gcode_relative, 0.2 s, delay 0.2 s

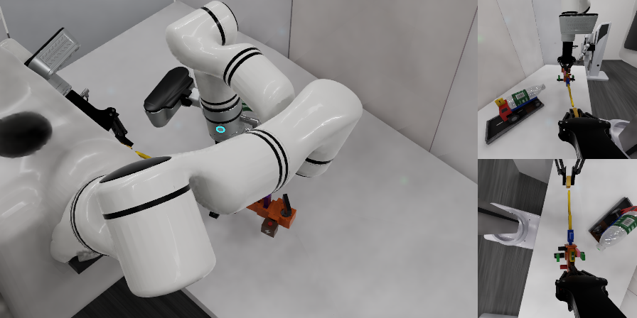R 298 -49 154, 10 -10 -99, 96 28 7, 8. L 230 178 129, 27 -80 -53, -96 -28 -7, 10. Camera -194 -531 1012, 47 46 -75, 70 -71 0

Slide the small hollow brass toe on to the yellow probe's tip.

T1 G91 G1 X0.0 Y0.0 Z0.0 A0.0 B0.0 C0.0 S0.0
T2 G91 G1 X0.6 Y-1.5 Z-0.1 A0.0 B0.0 C0.0 S0.0
